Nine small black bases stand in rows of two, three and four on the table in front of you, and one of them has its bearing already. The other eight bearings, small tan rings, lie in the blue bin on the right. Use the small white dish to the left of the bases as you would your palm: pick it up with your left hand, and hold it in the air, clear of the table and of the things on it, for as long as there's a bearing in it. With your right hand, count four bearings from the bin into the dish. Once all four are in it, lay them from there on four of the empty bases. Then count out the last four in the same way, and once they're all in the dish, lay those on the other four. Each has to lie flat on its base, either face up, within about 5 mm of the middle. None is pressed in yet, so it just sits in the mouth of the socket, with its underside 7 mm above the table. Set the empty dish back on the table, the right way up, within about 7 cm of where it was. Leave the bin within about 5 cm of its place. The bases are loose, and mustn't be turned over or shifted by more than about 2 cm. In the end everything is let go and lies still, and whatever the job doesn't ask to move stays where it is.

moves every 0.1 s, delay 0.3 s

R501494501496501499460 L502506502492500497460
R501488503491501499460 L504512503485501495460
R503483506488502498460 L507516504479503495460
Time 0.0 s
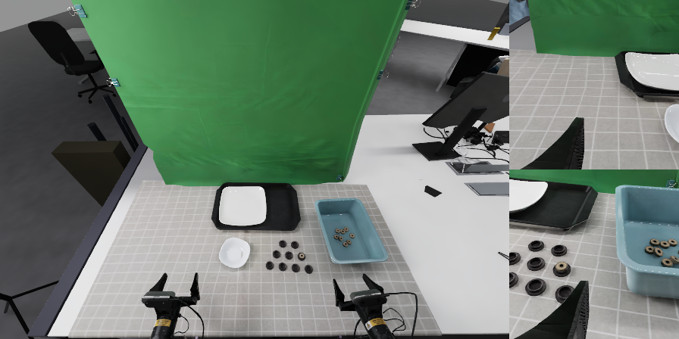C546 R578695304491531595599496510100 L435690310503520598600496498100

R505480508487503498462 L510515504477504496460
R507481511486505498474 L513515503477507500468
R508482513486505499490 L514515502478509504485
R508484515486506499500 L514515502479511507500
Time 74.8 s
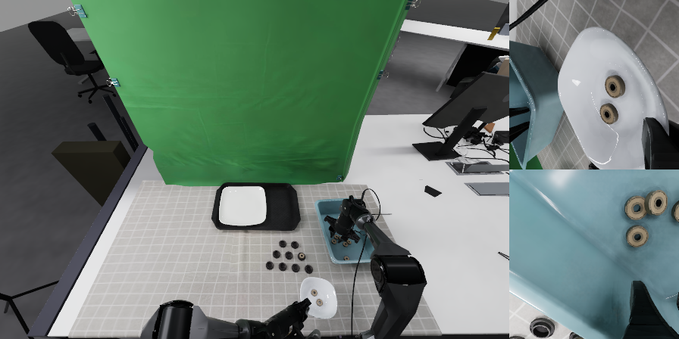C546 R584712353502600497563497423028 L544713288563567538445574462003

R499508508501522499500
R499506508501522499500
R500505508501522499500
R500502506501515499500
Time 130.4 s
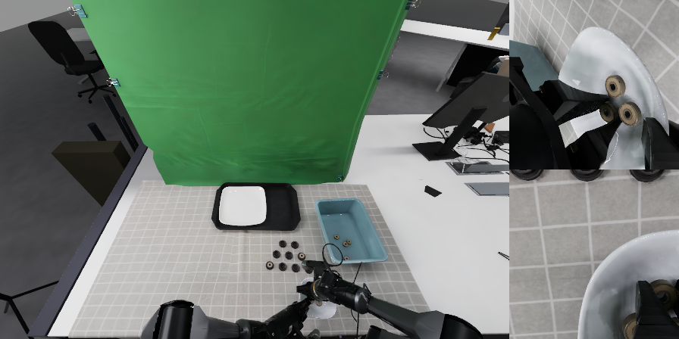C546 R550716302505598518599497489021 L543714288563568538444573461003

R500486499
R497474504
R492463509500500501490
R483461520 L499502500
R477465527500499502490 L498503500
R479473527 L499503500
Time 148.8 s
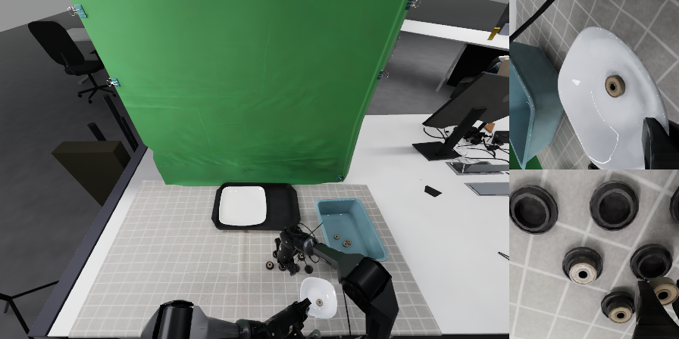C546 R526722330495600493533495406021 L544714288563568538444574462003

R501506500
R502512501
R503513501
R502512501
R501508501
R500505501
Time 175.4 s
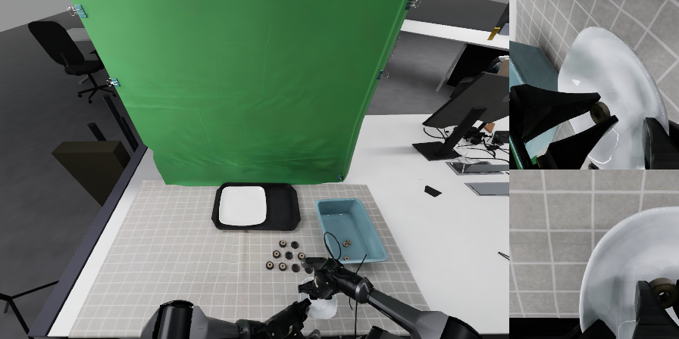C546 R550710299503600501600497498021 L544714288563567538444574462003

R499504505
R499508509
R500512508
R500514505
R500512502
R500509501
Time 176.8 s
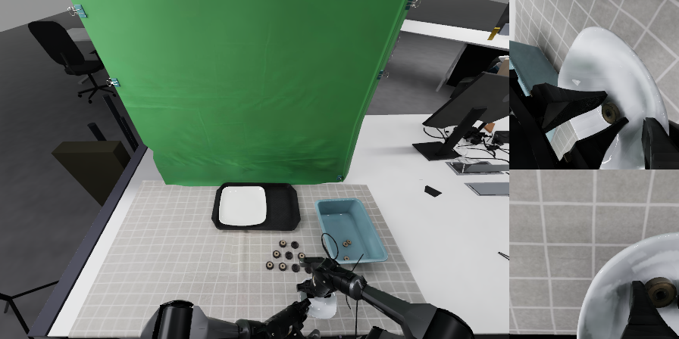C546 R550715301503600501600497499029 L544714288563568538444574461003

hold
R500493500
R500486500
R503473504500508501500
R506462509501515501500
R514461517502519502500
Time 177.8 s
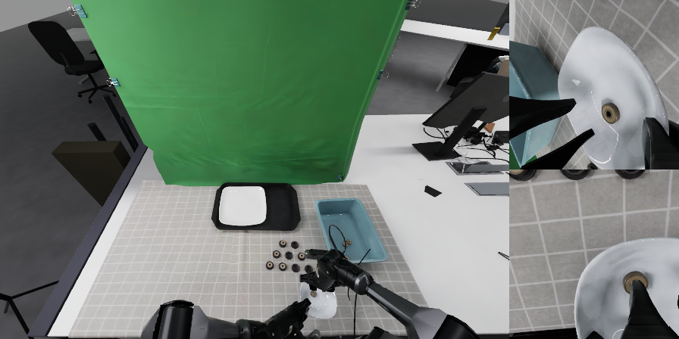C546 R555705306504600500598496482029 L544714288563568538444574461003

R528488530502514502500
R519492521501510501500
R518495522501510501500
R521497525500511501500
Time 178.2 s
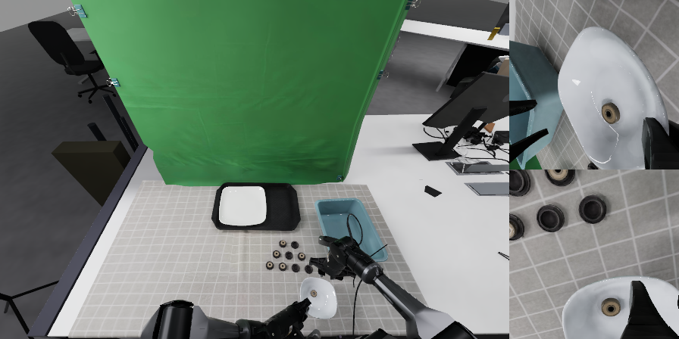C546 R564701316504600502593497464029 L544714288563568538444574461003

R526497530500513501500
R518497523501509501500
R518498523501510501500
R521499526500511501500
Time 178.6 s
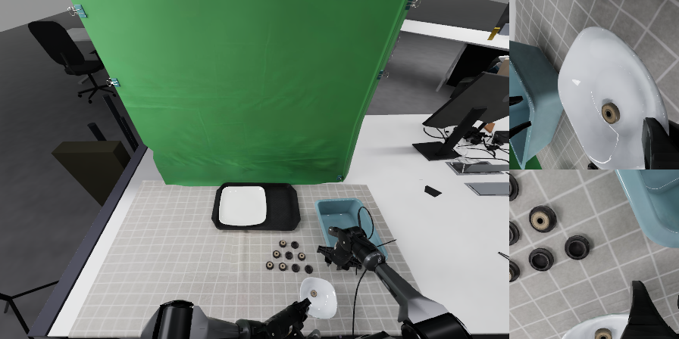C546 R572701324504600501588497452029 L544714288563568538444574461003

R526500532500514501500
R518499524501510501500
R518501523501510501500
R520504525500512501500
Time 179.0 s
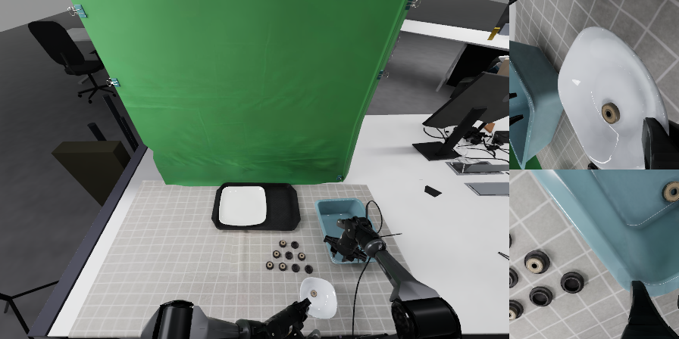C546 R580703332505600500581496442029 L544714288563568538444574461003

R525507531500514501500
R517504523501511501500
R516507522502511501500
R518511525502513501500
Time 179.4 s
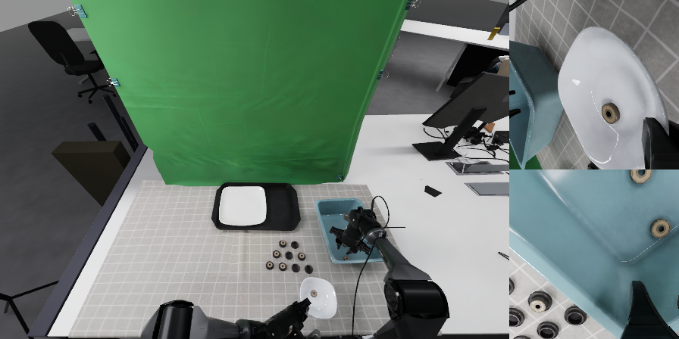C546 R588706340505600497574495433029 L544714288563568538444574461003

R521514528502515501500
R516510524503512501500
R512509520503511501500
R509509517503511501500
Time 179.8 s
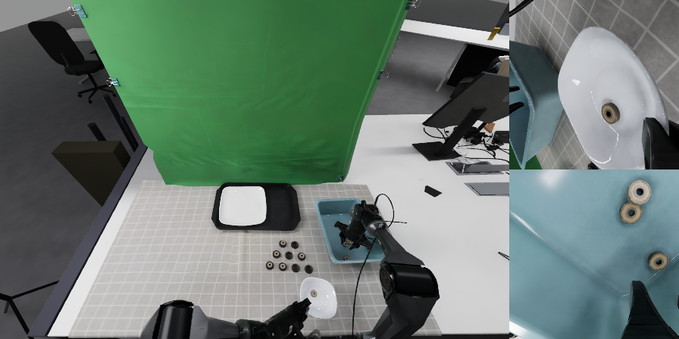C546 R595711347504600495565493424029 L544714288563568538444574461003

R508509516503511500500
R507507515503510500500
R505504514503509500500
R504501512503507500500
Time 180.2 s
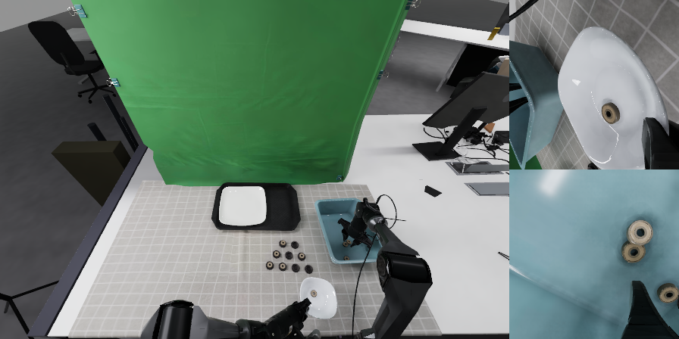C546 R599717351503600494556493417029 L544714288563568538444574461003

R502498509503504500500
R500495507503502500500
R499494506503502501500
R499494506503502501500
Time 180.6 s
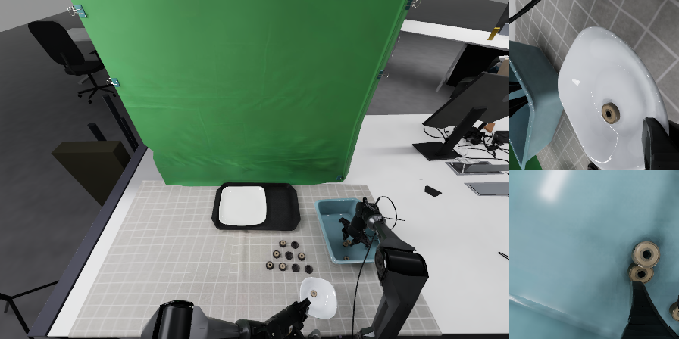C546 R601720353503600494550493414029 L544714288563568538444574461003

R499493506503502501500
R499493506503501500500
R500497505
R501501503
R502504502
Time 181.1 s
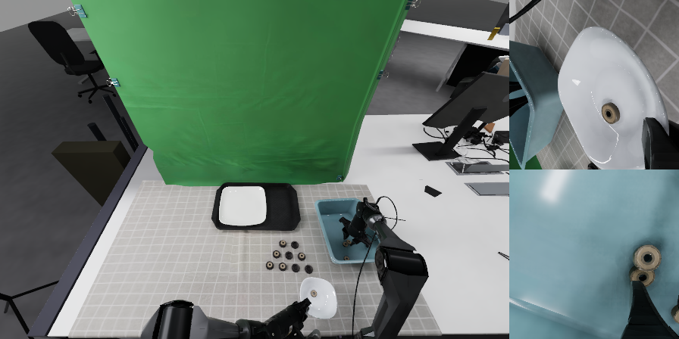C546 R601719354503600495550494413029 L544714288563568538444574461003

R502507501
R502508500
R501507498
R500505497
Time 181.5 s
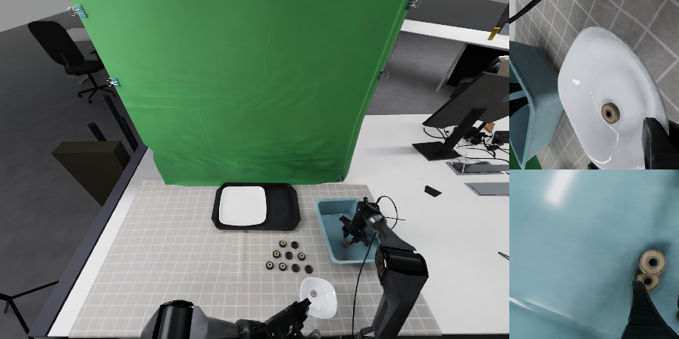C546 R602720355503600498549496413029 L544714288563568538444574461003

R500504496
R499504496
R499504496
R499504496
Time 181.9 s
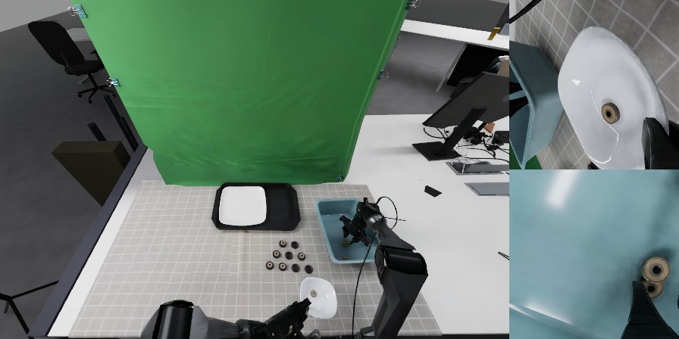C546 R602721356504600498549497413029 L544714288563568538444574461003

R499503496
R500502497
hold
hold
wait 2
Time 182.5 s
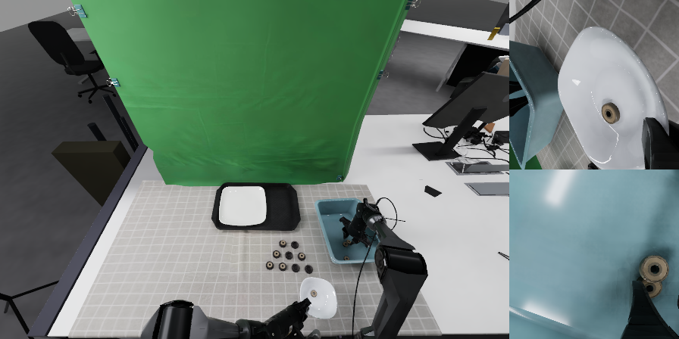C546 R602721355503600497549496413029 L544714288563568538444574461003

R503504502
R505508503
R506510504
R504509504
R502508503
R501508503
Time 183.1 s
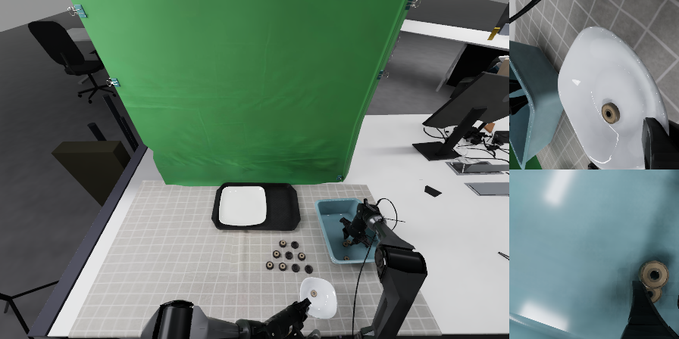C546 R603724355503600496549495413029 L544714288563568538444574461003

R500506502
R500506500
R500506500
R500505500
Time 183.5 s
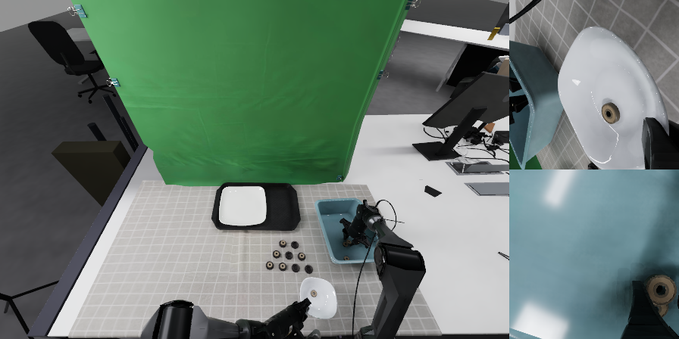C546 R604726356503600497549496413029 L544714288563568538444574461003

R500503500
hold
hold
R500501500500500500481
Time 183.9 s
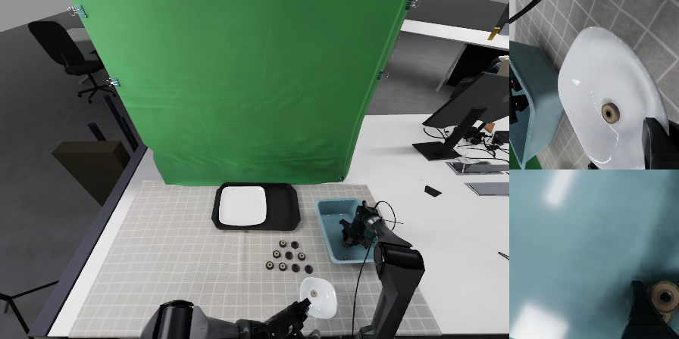C546 R604728356503600497549496413029 L544714288563568538444574461003

R500501500500500500481
R500501500500500500489
R500500500500500500489
R500500500500500500489
